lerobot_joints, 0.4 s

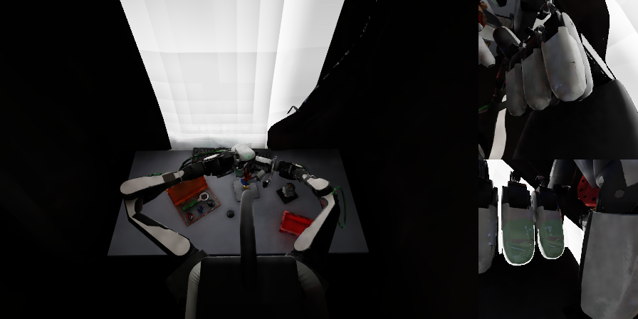R joints -45 -89 115 -45 65 46, 416 -6 126, -67 72 19, -74 -68 -1, 21, tips 38 93 75, 40 49 82, 18 74 8, 34 71 -5, 48 69 -18. L joints 6 -66 49 46 23 11, 412 -4 201, -31 -45 -84, 81 -59 2, 43, tips 28 -104 90, 32 -38 97, 16 -73 20, 28 -76 2, 48 -71 -4. Camera -169 15 1170, 55 1 -83, 2 -100 0
{"right_j1.pos": -44.5, "right_j2.pos": -88.6, "right_j3.pos": 115.3, "right_j4.pos": -44.7, "right_j5.pos": 65.2, "right_j6.pos": 45.8, "right_grip.pos": 22, "right_thumb_x.pos": 37.7, "right_thumb_y.pos": 93.2, "right_thumb_z.pos": 74.9, "right_index_x.pos": 40.1, "right_index_y.pos": 49.3, "right_index_z.pos": 82.4, "right_middle_x.pos": 17.9, "right_middle_y.pos": 73.8, "right_middle_z.pos": 8.2, "right_ring_x.pos": 34.2, "right_ring_y.pos": 71.4, "right_ring_z.pos": -5.4, "right_little_x.pos": 47.8, "right_little_y.pos": 69.4, "right_little_z.pos": -17.8, "left_j1.pos": 5.8, "left_j2.pos": -65.5, "left_j3.pos": 49.2, "left_j4.pos": 46.1, "left_j5.pos": 23.1, "left_j6.pos": 11.3, "left_grip.pos": 46, "left_thumb_x.pos": 28.3, "left_thumb_y.pos": -103.6, "left_thumb_z.pos": 90.1, "left_index_x.pos": 32.2, "left_index_y.pos": -37.6, "left_index_z.pos": 97.4, "left_middle_x.pos": 15.9, "left_middle_y.pos": -72.8, "left_middle_z.pos": 20.3, "left_ring_x.pos": 28.0, "left_ring_y.pos": -76.0, "left_ring_z.pos": 2.2, "left_little_x.pos": 47.7, "left_little_y.pos": -71.4, "left_little_z.pos": -3.9}

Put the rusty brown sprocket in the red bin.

{"right_j1.pos": -44.5, "right_j2.pos": -88.6, "right_j3.pos": 115.3, "right_j4.pos": -44.7, "right_j5.pos": 65.2, "right_j6.pos": 45.8, "right_grip.pos": 7, "right_thumb_x.pos": 38.3, "right_thumb_y.pos": 93.6, "right_thumb_z.pos": 74.7, "right_index_x.pos": 40.1, "right_index_y.pos": 49.1, "right_index_z.pos": 82.4, "right_middle_x.pos": 17.9, "right_middle_y.pos": 73.8, "right_middle_z.pos": 8.2, "right_ring_x.pos": 34.2, "right_ring_y.pos": 71.4, "right_ring_z.pos": -5.4, "right_little_x.pos": 47.8, "right_little_y.pos": 69.4, "right_little_z.pos": -17.8, "left_j1.pos": 7.7, "left_j2.pos": -66.1, "left_j3.pos": 50.0, "left_j4.pos": 48.2, "left_j5.pos": 21.8, "left_j6.pos": 9.9, "left_grip.pos": 52, "left_thumb_x.pos": 28.4, "left_thumb_y.pos": -103.2, "left_thumb_z.pos": 90.0, "left_index_x.pos": 32.2, "left_index_y.pos": -37.6, "left_index_z.pos": 97.4, "left_middle_x.pos": 15.8, "left_middle_y.pos": -72.8, "left_middle_z.pos": 20.3, "left_ring_x.pos": 28.0, "left_ring_y.pos": -76.0, "left_ring_z.pos": 2.2, "left_little_x.pos": 47.7, "left_little_y.pos": -71.4, "left_little_z.pos": -3.9}
